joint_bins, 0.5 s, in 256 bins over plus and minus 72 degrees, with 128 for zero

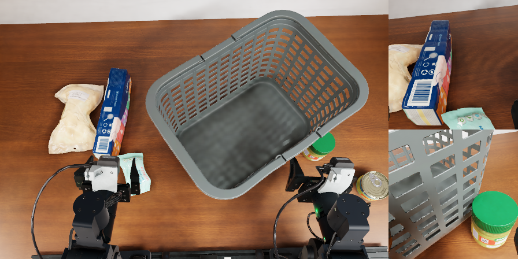R joints -3 2 7 -27 -3 7, 223 -249 141, 94 1 -35, -4 -99 -13, 97. L joints -8 11 6 -16 -6 3, 237 232 139, 93 -3 -36, -6 -100 -8, 97. Camera 24 34 895, 36 0 -93, -2 -100 -1

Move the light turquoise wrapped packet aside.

128 128 128 128 128 128 255 82 183 153 90 97 55 255
